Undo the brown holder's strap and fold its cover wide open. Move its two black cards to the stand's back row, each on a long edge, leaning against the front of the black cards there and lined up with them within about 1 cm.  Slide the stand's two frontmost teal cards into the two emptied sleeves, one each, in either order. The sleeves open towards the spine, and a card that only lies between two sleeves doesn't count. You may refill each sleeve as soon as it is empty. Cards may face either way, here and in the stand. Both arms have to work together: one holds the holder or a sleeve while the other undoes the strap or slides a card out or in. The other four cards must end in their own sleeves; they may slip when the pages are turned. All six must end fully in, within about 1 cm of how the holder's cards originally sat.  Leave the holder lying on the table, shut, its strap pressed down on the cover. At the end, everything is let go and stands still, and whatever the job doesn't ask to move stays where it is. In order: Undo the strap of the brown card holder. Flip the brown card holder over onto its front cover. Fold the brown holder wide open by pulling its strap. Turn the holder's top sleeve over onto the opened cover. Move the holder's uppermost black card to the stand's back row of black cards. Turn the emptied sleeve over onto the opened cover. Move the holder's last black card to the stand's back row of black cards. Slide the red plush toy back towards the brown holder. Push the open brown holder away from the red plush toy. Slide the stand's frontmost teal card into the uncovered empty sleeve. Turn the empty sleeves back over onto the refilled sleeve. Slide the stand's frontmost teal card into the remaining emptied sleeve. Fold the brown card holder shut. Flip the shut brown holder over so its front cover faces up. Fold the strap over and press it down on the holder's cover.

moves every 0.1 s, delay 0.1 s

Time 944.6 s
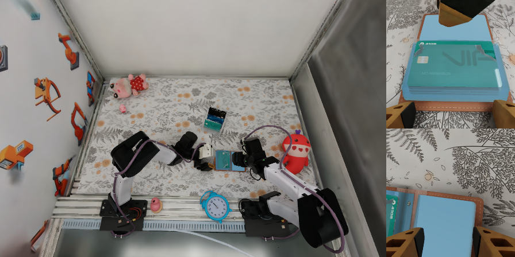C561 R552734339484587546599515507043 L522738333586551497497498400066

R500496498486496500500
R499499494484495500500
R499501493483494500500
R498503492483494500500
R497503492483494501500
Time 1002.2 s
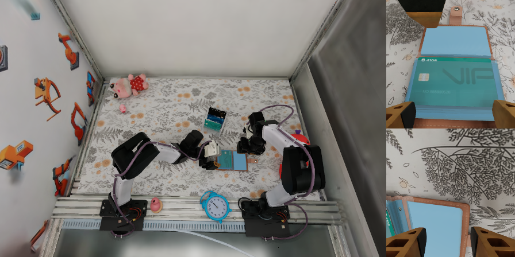C561 R557734342481598499598519496039 L527734334585552498499497400066

L500497499
L500497500
L500497500
L500497500
L500497500
L500497500
L500497500
L500497500
L500498500
L500498500
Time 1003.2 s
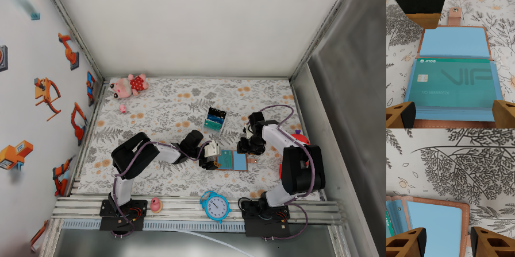C561 R557734342481598499598519496039 L528734334586551497498497400066

L500498501
L500498501
L500498501
L500498501
L500498501
hold
R499503500 L500500500
R498506500 L499501500
R497509500 L500502500
R496510501 L500503500
R496507502 L500503500
R496505502 L499505500
R496504502 L499507499
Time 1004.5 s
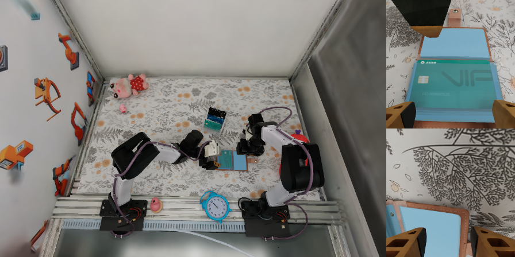C561 R557737342481598499598519496039 L528733334586551498498498400066

R496504501 L498509499
R496504500 L498510499
R496504500 L497512498
R496504500 L497514497
R496503499 L496514497
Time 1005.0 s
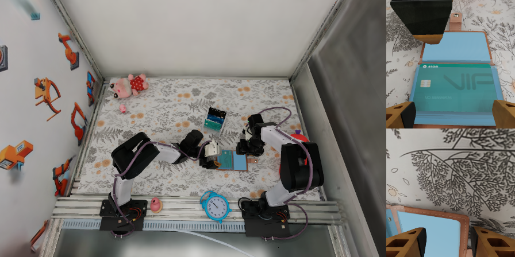C561 R557738342481598500598519496039 L528732334587549498498499400066

R496501499 L496515497498500503500
R496501499 L496514497498500503500
R496501499 L496514497498500503500
R496501499 L496514497498500503500
R496501499 L496514497498500503500
R496501499 L496514497498500503500
R496501499 L496514497498500503500
R496501499 L496514497497500503500
R496501499 L496512497498500502500
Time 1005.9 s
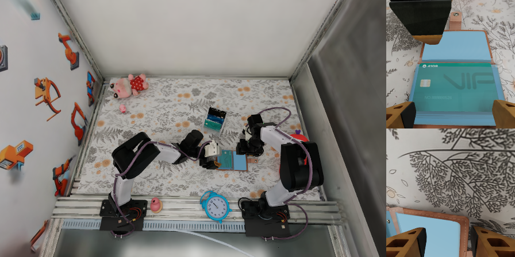C561 R557738342482598500598518496039 L528734334586550498498499400066

R496501499 L497508497
R496501499 L497507497
R496501499 L497507497
R496501499 L497507497
R496501498 L497507497
R496501498 L496507498
